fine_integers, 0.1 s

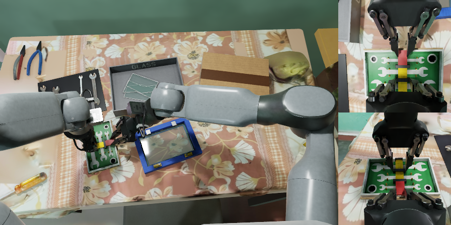R 401 217 39, -16 65 -74, 97 24 0, 19. L 386 276 41, 0 0 -100, -97 -25 -1, 32. Camera 117 26 916, 41 -1 -91, -4 -100 0
40065,21734,3930,-15366,-19728,-5951,1945,38588,27558,4131,-24734,19260,-13,3184

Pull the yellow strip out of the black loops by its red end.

40092,21328,3926,-15368,-19733,-5963,0,38588,27551,4137,-24747,19270,-14,0
